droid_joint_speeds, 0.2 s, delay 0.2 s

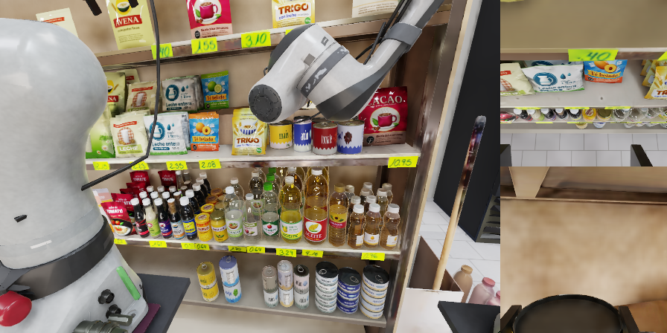R joints -30 40 79 -143 -136 72 135, 551 -57 197, 95 -30 4, -30 -96 -1, 74. L joints 4 -64 5 -147 1 110 7, 325 361 388, 46 -1 -89, 0 -100 1, 88. Camera -195 -13 242, 90 21 -38, 18 -98 -10

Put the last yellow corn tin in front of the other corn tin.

[0.17, 0.06, 0.17, -0.01, 0.24, -0.03, -0.04, 0.62, 0.00, 0.00, 0.00, 0.00, 0.00, 0.00, 0.00, 0.00]
